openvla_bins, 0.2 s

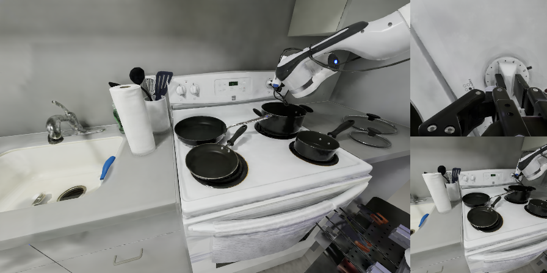R 402 -320 854, -21 -14 97, 31 -95 -7, 18. Camera 404, -2 -85 -53

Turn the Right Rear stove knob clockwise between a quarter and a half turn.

128 128 128 128 128 127 0
